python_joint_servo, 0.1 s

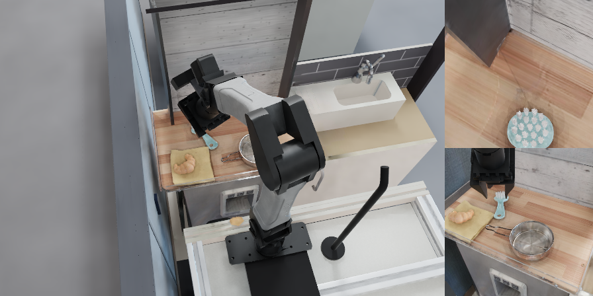R joints 14 89 55 -29 -8 -12, 311 94 59, 40 25 -88, 48 -88 -3, 46. Camera -252 167 903, 51 -11 -85, -19 -98 1
arm.servo_j([0.247, 1.552, 0.967, -0.515, -0.144, -0.207])
arm.gripper.move(0.046)

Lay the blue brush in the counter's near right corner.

arm.servo_j([0.248, 1.638, 0.929, -0.361, -0.111, -0.190])
arm.gripper.move(0.045)
